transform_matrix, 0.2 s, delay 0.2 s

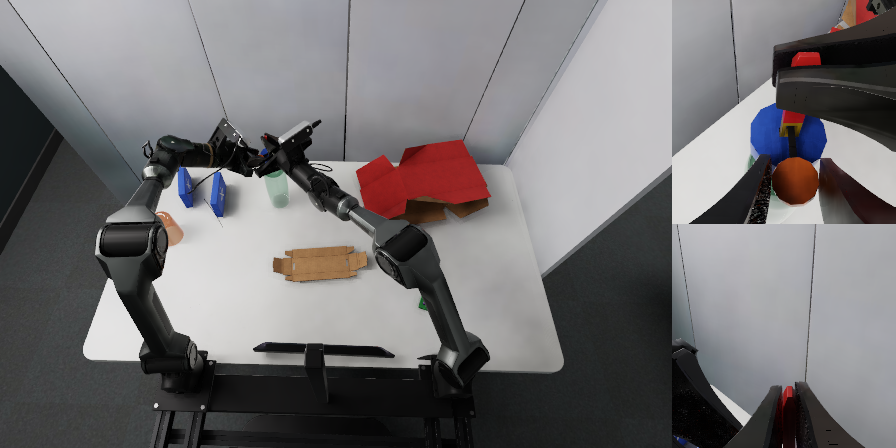R 510 144 275, 74 67 1, 67 -74 1, 5. L 486 173 236, 46 -68 -56, -74 -65 17, 24. Camera -158 -40 978, 51 1 -86, 2 -100 0
right matrix: -0.013 0.675 0.738 0.510 0.006 -0.738 0.675 0.144 1.000 0.013 0.006 0.275; gripper: 0.005
left matrix: 0.479 -0.745 0.465 0.486 -0.342 -0.646 -0.683 0.173 0.808 0.168 -0.564 0.236; gripper: 0.024

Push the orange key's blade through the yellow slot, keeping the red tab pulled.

right matrix: -0.007 0.673 0.740 0.511 0.014 -0.740 0.673 0.144 1.000 0.015 -0.004 0.270; gripper: 0.000
left matrix: 0.479 -0.745 0.465 0.486 -0.342 -0.646 -0.683 0.173 0.809 0.168 -0.564 0.236; gripper: 0.000
